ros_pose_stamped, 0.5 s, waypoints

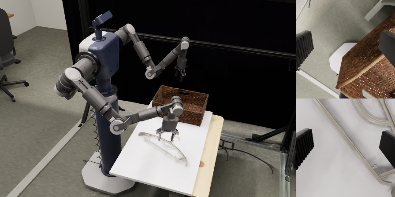R 530 -226 97, -17 6 -98, 89 44 -13, 74. L 441 424 169, -10 1 -100, 67 -74 -8, 74. Camera 867 -1477 1297, -28 78 -56, 94 34 0
right_pose: {position: {x: 0.5297, y: -0.2258, z: 0.0968}, orientation: {x: -0.529, y: -0.844, z: 0.020, w: 0.086}}
right_gripper: {position: 0.0740}
left_pose: {position: {x: 0.4415, y: 0.4236, z: 0.1695}, orientation: {x: -0.932, y: -0.359, z: 0.042, w: 0.024}}
left_gripper: {position: 0.0742}

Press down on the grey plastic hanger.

right_pose: {position: {x: 0.5402, y: -0.1937, z: 0.0968}, orientation: {x: -0.333, y: -0.939, z: 0.026, w: 0.078}}
left_pose: {position: {x: 0.4435, y: 0.4249, z: 0.1696}, orientation: {x: -0.932, y: -0.359, z: 0.042, w: 0.024}}
